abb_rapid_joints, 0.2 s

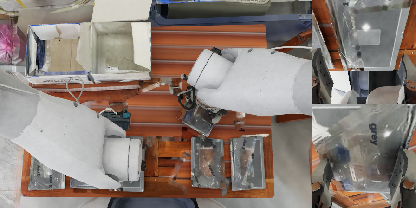R joints 4 -85 -56 -81 110 40 0, 390 -74 39, 0 -1 -100, -42 -91 1, 72. L joints 3 -75 50 -112 -88 38 18, 226 115 42, 2 0 -100, 6 -100 0, 84. Camera 166 31 988, 23 2 -97, 7 -100 0
T_ROB_R: MoveAbsJ [4.2,-85.3,-56.3,-80.8,109.8,40.2,0.1], vmax, fine, tool0;
T_ROB_R: g_MoveTo 71.6;
T_ROB_L: MoveAbsJ [3.3,-74.7,50.5,-112.0,-88.4,38.3,18.1], vmax, fine, tool0;
T_ROB_L: g_MoveTo 84.5;

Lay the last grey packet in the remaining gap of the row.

T_ROB_R: MoveAbsJ [7.2,-85.9,-55.4,-86.5,108.7,40.4,-0.8], vmax, fine, tool0;
T_ROB_R: g_MoveTo 30.3;
T_ROB_L: MoveAbsJ [-1.9,-70.5,53.8,-117.2,-82.8,37.2,17.3], vmax, fine, tool0;
T_ROB_L: g_MoveTo 85.5;
